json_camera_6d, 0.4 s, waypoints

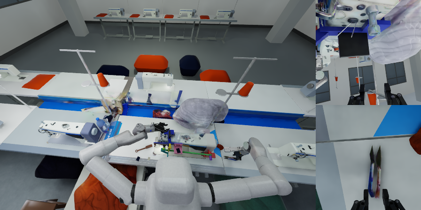R 702 472 1084, 1 64 77, 15 -76 63, 25. L 73 183 973, 82 4 57, -34 -76 55, 34. Camera 1210, -1 -64 -77
{"right": {"position": [0.702, 0.472, 1.084], "rotation": [-0.989, -0.108, 0.098, 0.145, -0.762, 0.631], "gripper": 0.025}, "left": {"position": [0.073, 0.183, 0.973], "rotation": [-0.459, 0.644, 0.612, -0.340, -0.764, 0.549], "gripper": 0.034}}

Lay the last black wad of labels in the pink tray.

{"right": {"position": [0.702, 0.472, 1.084], "rotation": [-0.989, -0.109, 0.099, 0.147, -0.761, 0.631], "gripper": 0.025}, "left": {"position": [-0.048, 0.252, 1.024], "rotation": [-0.256, 0.957, 0.134, -0.731, -0.283, 0.622], "gripper": 0.034}}
